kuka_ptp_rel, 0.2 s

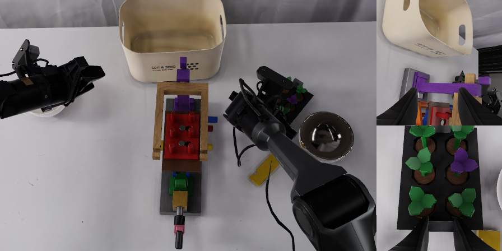R joints 17 126 -92 -36 55 84, 473 -205 63, 38 -38 -84, -66 -75 4, 24. L joints 0 104 -81 -66 49 18, 479 168 232, 56 -64 -53, 7 -60 79, 38. Camera -3 -4 968, 45 -1 -89, -3 -100 0

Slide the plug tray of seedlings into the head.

R: PTP_REL {A1 -0.20, A2 -7.81, A3 10.08, A4 0.04, A5 -6.40, A6 -6.13}
R: GRIP(0.0)
L: PTP_REL {A1 -0.10, A2 -0.39, A3 0.48, A4 0.17, A5 0.11, A6 0.67}
L: GRIP(38.4)
